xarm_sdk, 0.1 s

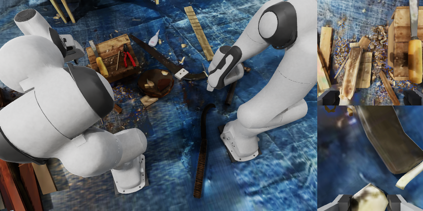R 348 -284 27, 0 1 -100, 86 -51 -1, 40. L 460 468 297, 6 1 -100, 18 -98 0, 75. Camera -132 171 970, 39 -9 -92, -25 -97 0
right.set_servo_cartesian([348.2, -284.2, 26.6, -179.4, -0.5, 59.2])
right.set_gripper_position(439)
left.set_servo_cartesian([460.5, 468.1, 296.9, 179.9, -3.5, 10.3])
left.set_gripper_position(818)

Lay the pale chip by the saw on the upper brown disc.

right.set_servo_cartesian([356.4, -255.4, 107.7, -179.4, -0.2, 60.7])
right.set_gripper_position(389)
left.set_servo_cartesian([460.4, 468.1, 296.9, 179.9, -3.5, 10.3])
left.set_gripper_position(850)
